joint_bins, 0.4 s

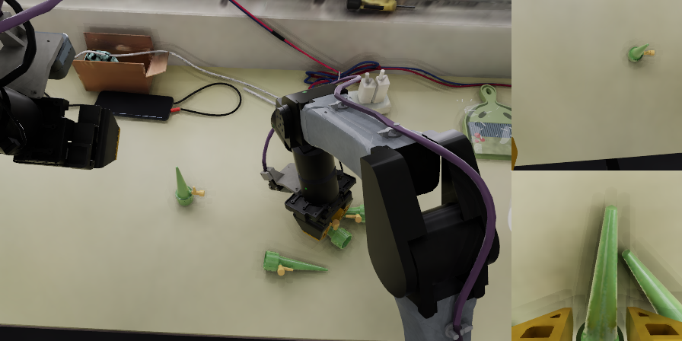R joints 24 128 96 -74 8 -26, 333 -85 18, -20 -23 -95, 78 -62 -1, 26. L joints 12 77 97 -83 7 12, 276 248 300, 45 -3 -89, -4 -100 2, 93. Camera 1 7 699, 53 4 -84, 8 -100 0

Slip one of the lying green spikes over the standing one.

129 126 132 122 128 129 8 131 124 122 134 131 132 255
